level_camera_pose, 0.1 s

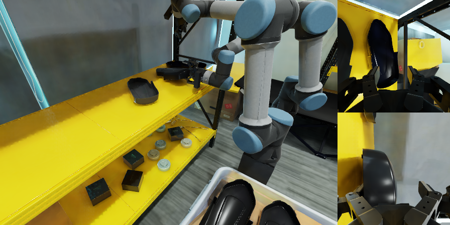R 89 365 1021, -76 -4 65, 1 -100 -5, 85. L 87 190 1178, 17 77 61, 49 -60 63, 50. Camera 1231, 0 55 83, 100 0 0
R522591505424496565501400495085 L522547545517577561549440563050

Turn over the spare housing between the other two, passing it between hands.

R521594504419515556486401507085
